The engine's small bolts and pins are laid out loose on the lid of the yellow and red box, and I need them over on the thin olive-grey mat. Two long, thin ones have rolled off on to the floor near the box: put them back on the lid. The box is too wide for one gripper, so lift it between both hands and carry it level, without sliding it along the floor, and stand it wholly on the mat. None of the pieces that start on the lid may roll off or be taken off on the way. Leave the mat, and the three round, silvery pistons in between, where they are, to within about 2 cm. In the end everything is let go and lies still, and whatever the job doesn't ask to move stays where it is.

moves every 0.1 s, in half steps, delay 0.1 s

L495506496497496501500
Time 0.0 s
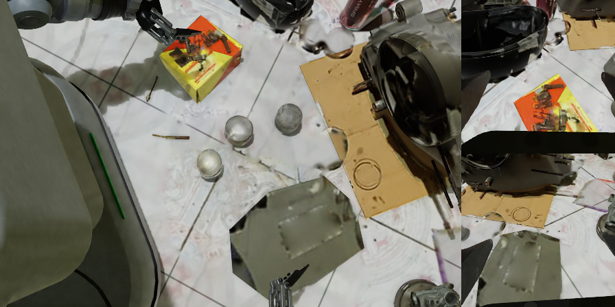C581 R540695228564558551560505420102e423606152 L487698351576561522528500404102e348619313

L490514494496494505500
L478530484492488510500e497496503
L470540479489482511500e497496501
L466548468486482513500
L464552467485480515500
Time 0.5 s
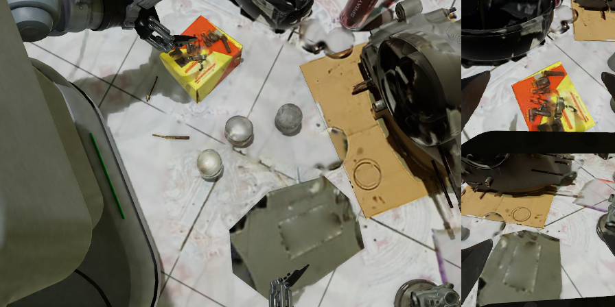C581 R540695228564558551560505420102e423606152 L482705348568568526539495408102e348620311

L464550472486478513490e505504489
L464550472486478513490e503504503
L467550471486480513483
L467548469486480513488
L466550473486478513483e510512491
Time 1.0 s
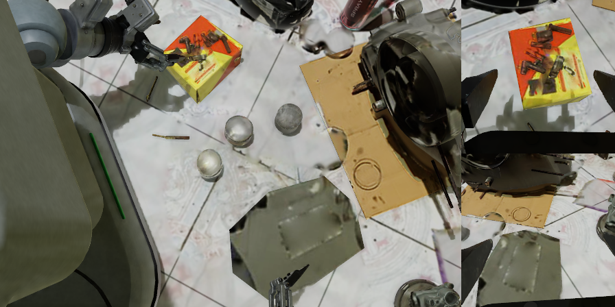C581 R540695228564558551560505420102e423606152 L473716342555578528556490418087e350621306

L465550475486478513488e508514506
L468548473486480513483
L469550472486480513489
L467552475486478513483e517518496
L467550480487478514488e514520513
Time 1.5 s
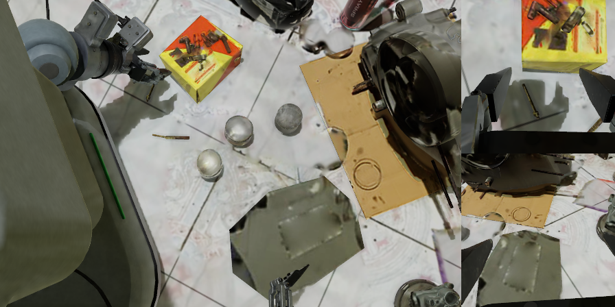C581 R540695228564558551560505420102e423606152 L463730335538589526574487434062e354624301

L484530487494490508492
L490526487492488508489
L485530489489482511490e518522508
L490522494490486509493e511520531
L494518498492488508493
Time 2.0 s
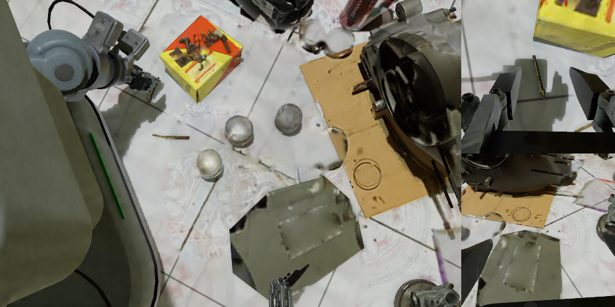C581 R540695228564558551560505420102e423606152 L459737332528593523583489445047e357628302

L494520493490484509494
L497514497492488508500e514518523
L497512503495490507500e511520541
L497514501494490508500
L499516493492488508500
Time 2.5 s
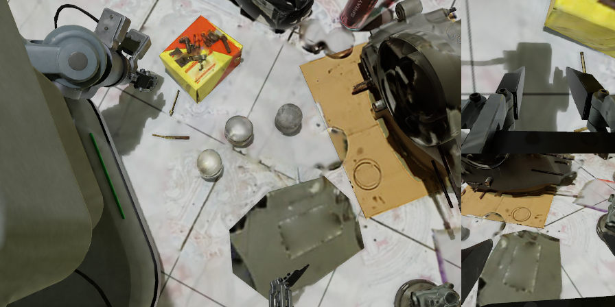C581 R540695228564558551560505420102e423606152 L458741331519596519589492455041e360633307

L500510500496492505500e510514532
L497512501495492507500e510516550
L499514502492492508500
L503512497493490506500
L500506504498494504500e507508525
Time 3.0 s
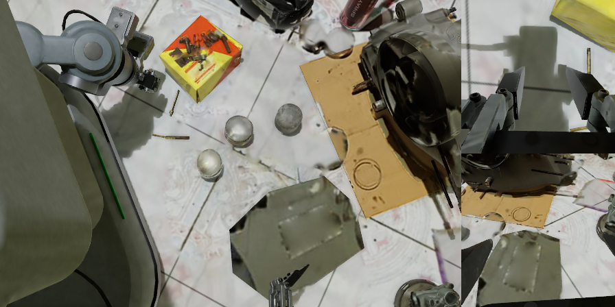C581 R540695228564558551560505420102e423606152 L457744330511598514593495464041e364637311

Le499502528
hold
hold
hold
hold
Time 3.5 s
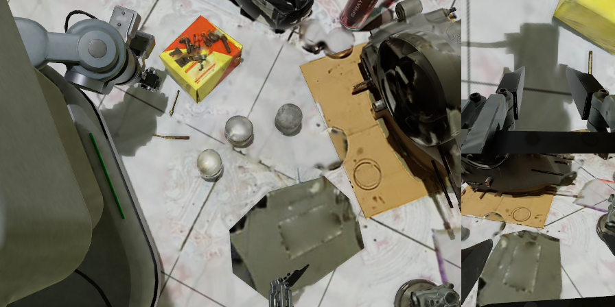C581 R540695228564558551560505420102e423606152 L457744330510598514594495465041e365638314

hold
L507502494
L513502490
L529504477499496497500e520516526
L538506471499494497500e530522532
L538506471501496498493
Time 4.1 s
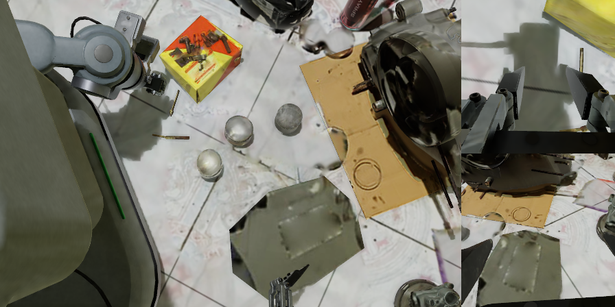C581 R540695228564558551560505420102e423606152 L461745328511598514594494468041e368640315

L533506473500496500493
L525506478498494499489e524516521
L521506485499494497492e522514535
L514512493501498498489
L511518489500498500493
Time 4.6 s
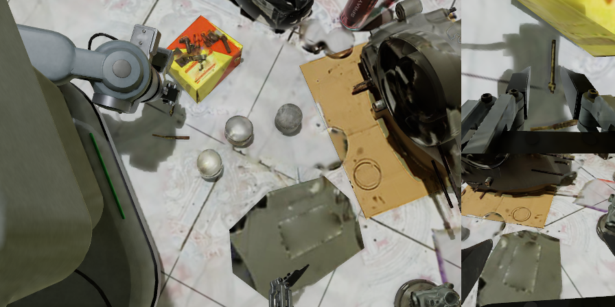C581 R540695228564558551560505420102e423606152 L468746323511598514596493472028e374644320

L507514494500498500495e516508524
L506512496500498500494e513506536
L501514503502500501495
L501512498
L501510498
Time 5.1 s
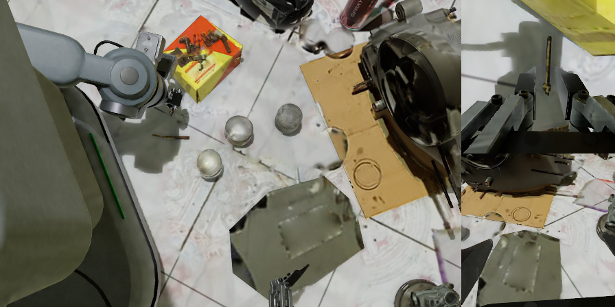C581 R540695228564558551560505420102e423606152 L469750322511598515596493474019e377645324

L503508499e508502527
L503508499e508502534
L501506503
L502506496
L501506498
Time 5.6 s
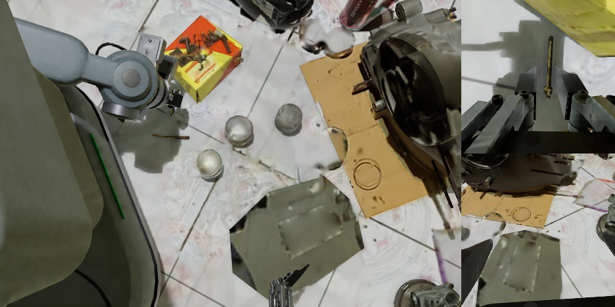C581 R540695228564558551560505420102e423606152 L469752322511598515596494474018e378646328

L503506499498500499481e506500518
L503504499498500499481e506500522
L501502503500502500489
hold
hold
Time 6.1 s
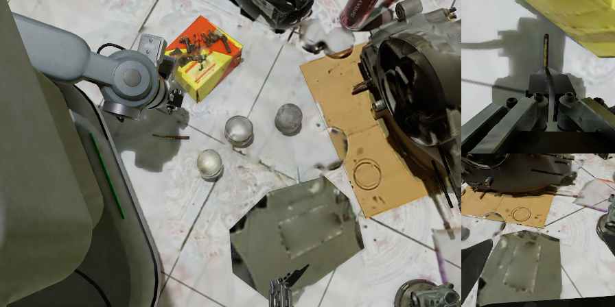C581 R540695228564558551560505420102e423606152 L469753322511598514596493473004e379646331

hold
L500488500
L500474500
L503442499
L502420496
L505404498501502498497
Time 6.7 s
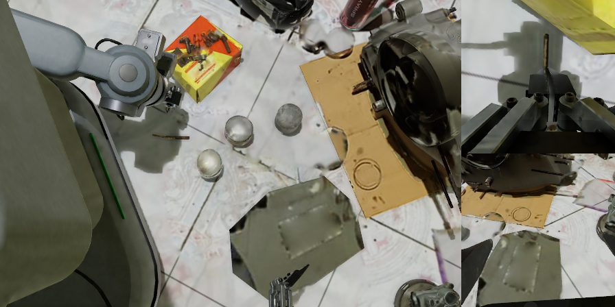C581 R540695228564558551560505420102e423606152 L468746322510599514596494473004e378645332

L505398498499504497497
L514406504500506496497
L521414511500506496497
L536442524e514508497
L551466534501504498497e528518495
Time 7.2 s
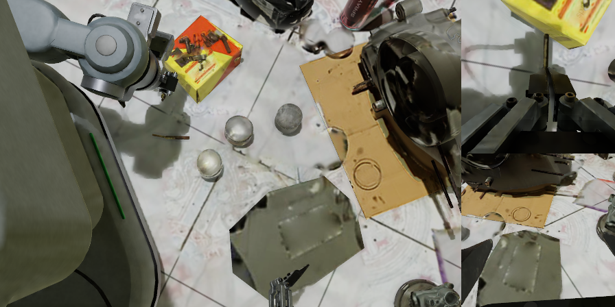C581 R540695228564558551560505420102e423606152 L470725323511598514595494469004e375643335

L553486540501504498497
L553496544
L550500545500504500497
L549498544
L533498531503502499497
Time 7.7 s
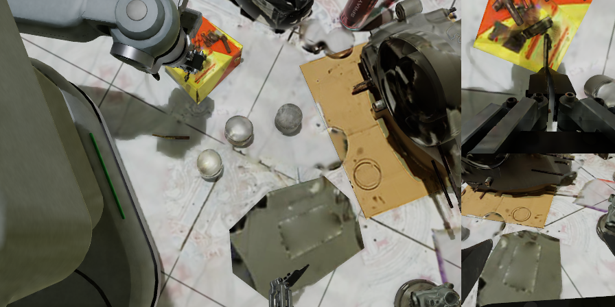C581 R540695228564558551560505420102e423606152 L483722331512599512593493465004e384647337

L525500523503502499497
L524502521500504500497
L520500519
L516504518502502501497
L514506513500504500497
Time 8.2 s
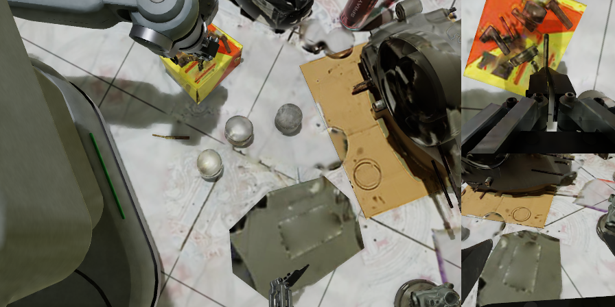C581 R540695228564558551560505420102e423606152 L489723337512598513592494462004e390649340

L513504510
L509506510501502498497
L510510508500504500497
L507512509
L507506505
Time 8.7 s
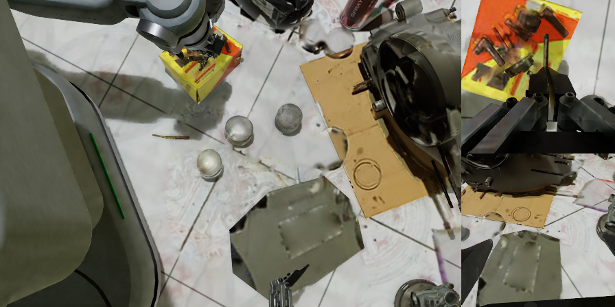C581 R540695228564558551560505420102e423606152 L491724339513598512591493460004e391649341

L503508503501502498497
L504510502
L499512502
L498508499e504498512
Le504498512
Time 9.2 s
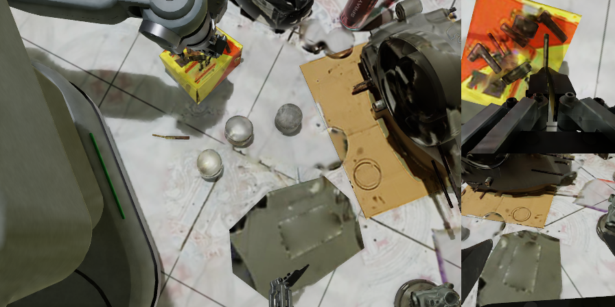C581 R540695228564558551560505420102e423606152 L492727339513598512591493459004e392649342

hold
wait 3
L503502499
L503504499
L503514499
L501518498
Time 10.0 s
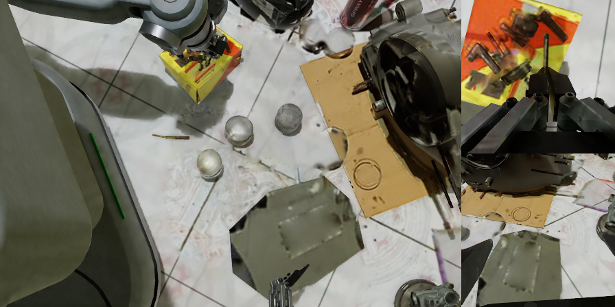C581 R540695228564558551560505420102e423606152 L492728339514598512591492459004e392649343

L499514497
L500512500
L500514500
L500516500
L499512497
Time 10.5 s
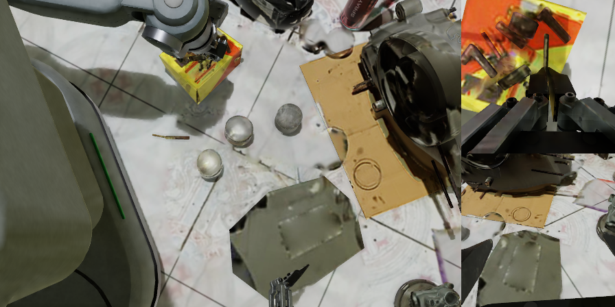C581 R540695228564558551560505420102e423606152 L492731339514598512591493459004e393649343

L501510498
L500510500
L500506500499498502514
L500502500499498502509
L500500500500500500507
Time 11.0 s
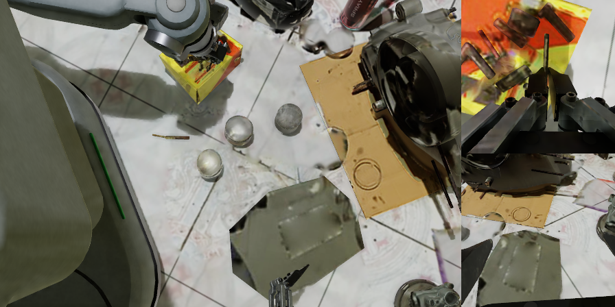C581 R540695228564558551560505420102e423606152 L492733339513598512591493459008e393649342

hold
hold
hold
hold
L499486497
L499474497
